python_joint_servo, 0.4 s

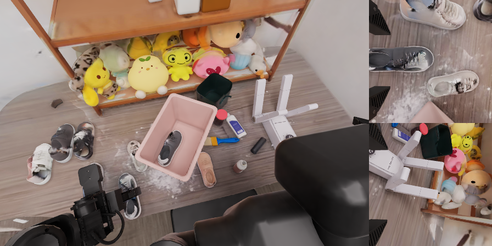R joints 26 -21 -75 -153 0 74 96, 266 -446 272, 74 34 -59, 39 -92 -3, 108. L joints -93 139 -95 -146 129 64 46, 163 407 122, 22 4 -98, 17 -99 0, 86. Camera 70 200 781, 46 -9 -88, -19 -98 0
right.servo_j([0.446, -0.359, -1.303, -2.666, 0.002, 1.289, 1.677])
right.gripper.move(0.108)
left.servo_j([-1.624, 2.418, -1.662, -2.553, 2.254, 1.112, 0.802])
left.gripper.move(0.086)

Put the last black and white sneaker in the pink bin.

left.servo_j([-1.625, 2.412, -1.699, -2.543, 2.230, 1.099, 0.797])
left.gripper.move(0.087)
